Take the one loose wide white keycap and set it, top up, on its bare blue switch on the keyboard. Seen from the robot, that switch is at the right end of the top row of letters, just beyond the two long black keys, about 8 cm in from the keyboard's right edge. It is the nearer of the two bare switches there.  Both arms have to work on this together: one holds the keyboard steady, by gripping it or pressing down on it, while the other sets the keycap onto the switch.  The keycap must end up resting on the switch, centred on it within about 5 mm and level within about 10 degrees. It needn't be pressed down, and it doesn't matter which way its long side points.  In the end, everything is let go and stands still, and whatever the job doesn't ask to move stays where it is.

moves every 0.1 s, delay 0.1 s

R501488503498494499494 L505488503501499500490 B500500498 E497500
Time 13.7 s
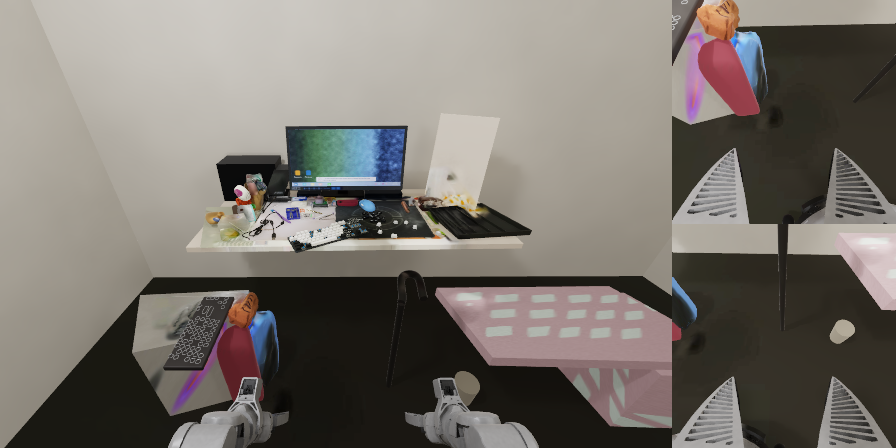C530 R566721350501587550600498501118e558616234 L449720352501586552600500498116e439616232 E500530

R503477507497487499494 L509476507503499500490
R508461515496480498487 L515462511504499500479
R511453517494476497490 L516454511504498500484
R514447521494475496486 L518450513505498500477
R517446522495475495491 L518451513505498500485
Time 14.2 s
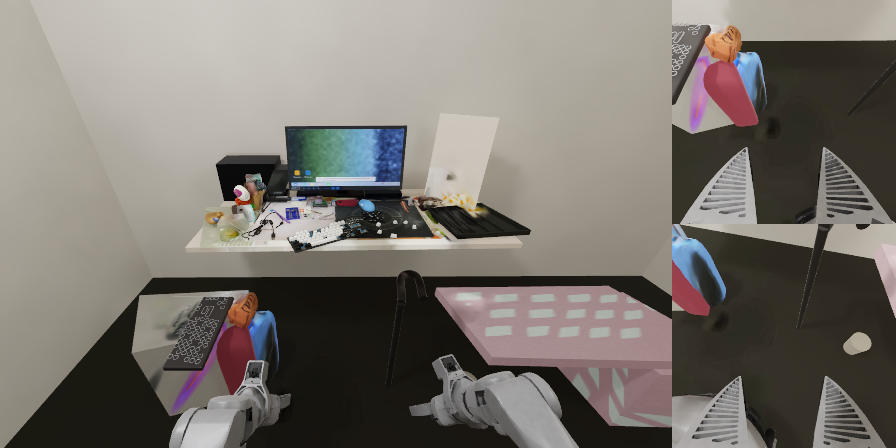C530 R566706354486591539594499534098e577614244 L456702358500582557600500500082e443616231 E500530

R518445523495475495485 L518451513505497500477
R519444524495475494490 L518450514505497500485
R521442528495476493483 L518450515505498500477
R522441531495476492488 L517448516506498500485
R524438538496477491480 L517448515506497500477
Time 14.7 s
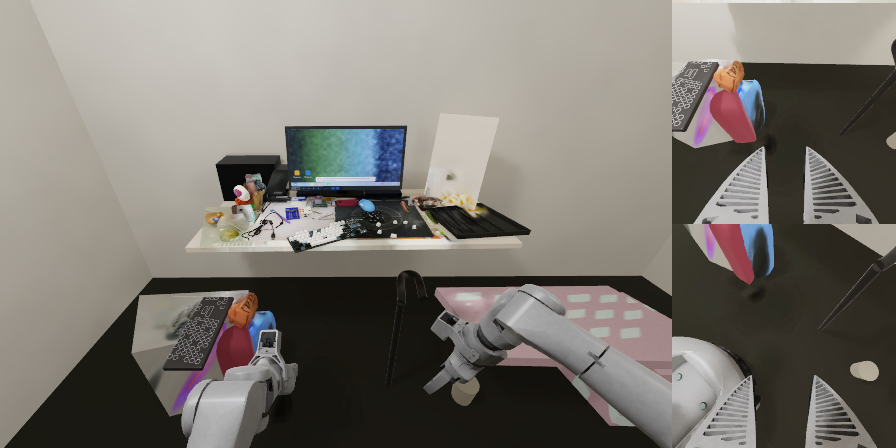C530 R568683358480597516567502574069e604597270 L465677364497577564600500504041e453616234 E500530

R523434542497478490487 L517448515505497500485
R522431547499479488479 L517449516505497500477
R517431546498479488485 L517448516506497500485
R511439541499482490484e494444546 L514456513505498500484e521497511
R507449535500485492492e495443537 L511465511504498500492e536492508
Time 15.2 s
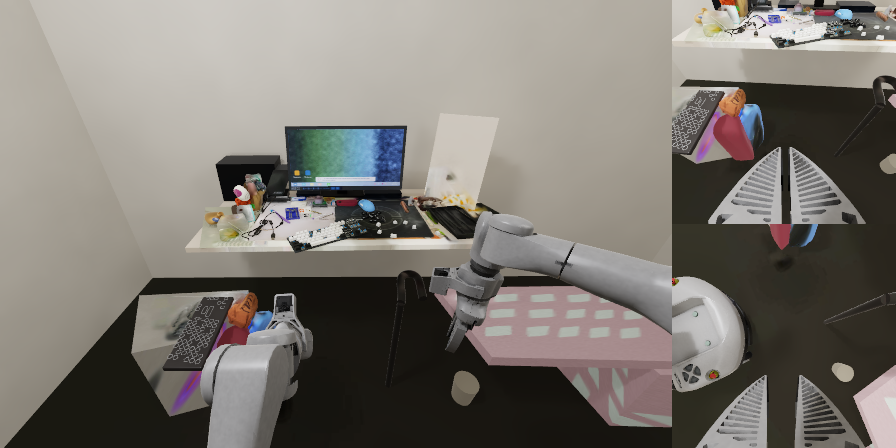C530 R577658370498600497532503595032e610571295 L473651372493570571600501509000e464615240 E500530

R504464527502493496500 L509481505
R500477521504498499500 L509494501
R499494506
R500498502
R500499501
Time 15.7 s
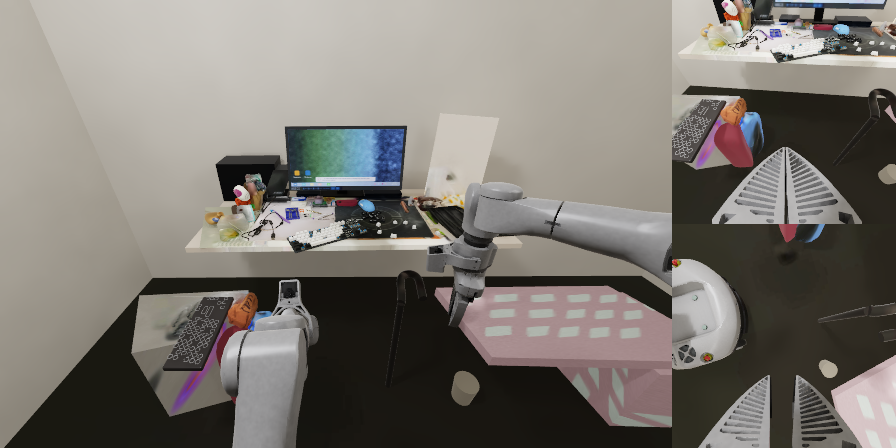C530 R578651376500600500528500596030e609561302 L475648373493569572600500510000e471614242 E500530

R500499501
hold
Le505498501 B505500500
Le505498501 B510501500
L502499501 B515502500
B519502500
B520502500
B521503500
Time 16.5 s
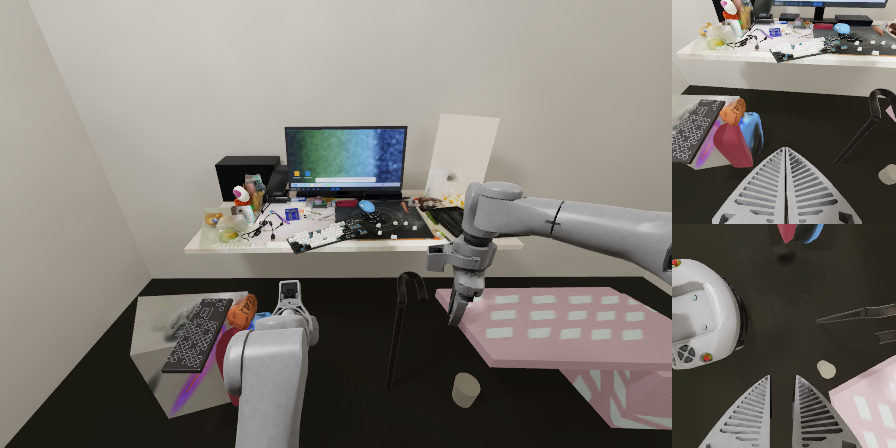C530 R577651376500600500528500596030e609561302 L475648373493569572600500509000e472613241 E500530

B521503500
B521503501
B522503500
B522503500
B522503500
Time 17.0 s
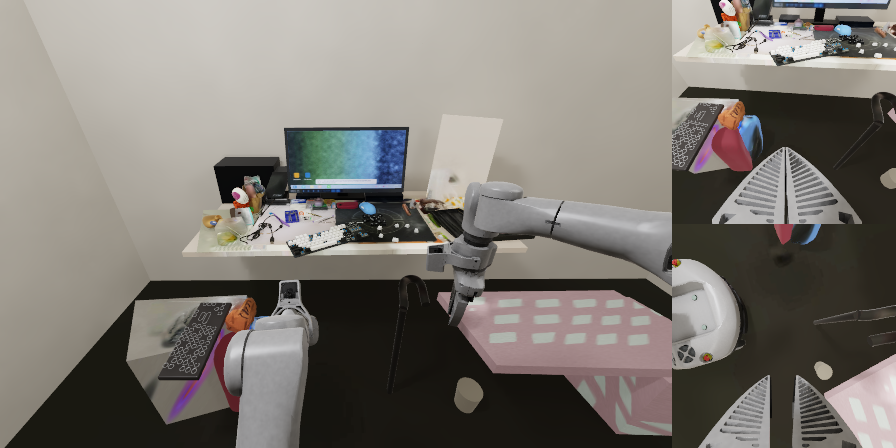C530 R577651376500600500528500596030e609561302 L475648373493569572600500509000e472613241 E500530

B522504500
B521504500
B521504500
B521503500
B521503500
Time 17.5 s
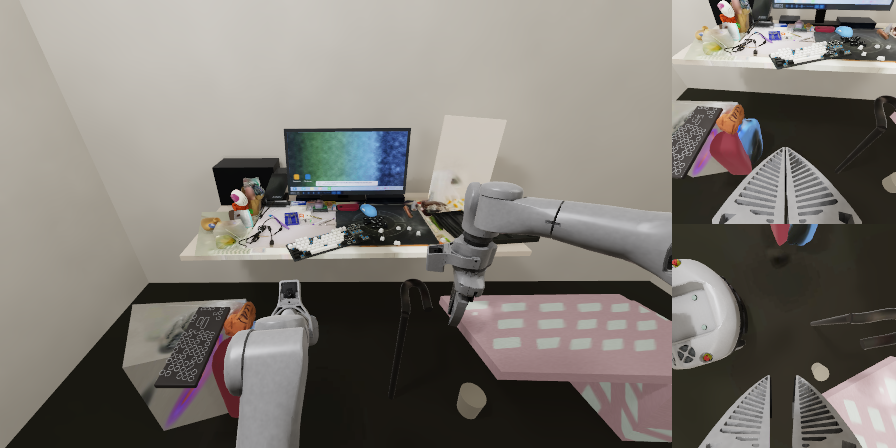C530 R577651376500600500528500596030e609561302 L475648373493569572600500509000e472613241 E500530

B522503500
B522503500
B522503500
B522504500
B521504500
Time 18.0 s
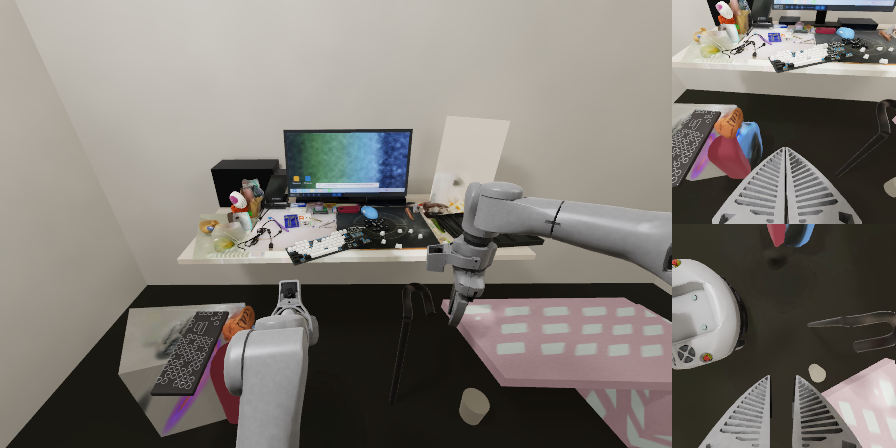C530 R577651376500600500528500596030e609561302 L475648373493569572600500509000e472613241 E500530

B521504500
B521503500
B521503500
B522503500
B522503500
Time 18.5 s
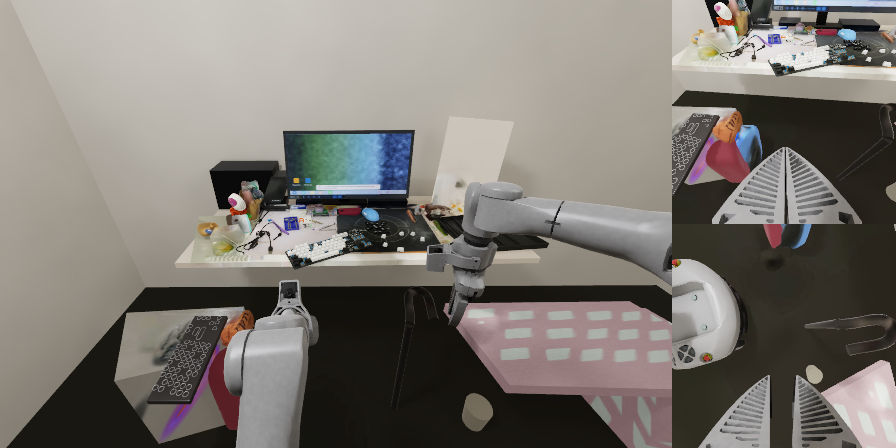C530 R577651376500600500528500596030e609561302 L475648373493569572600500509000e472613241 E500530

B522503500
B522503500
B521504500
B521504500
B521504500
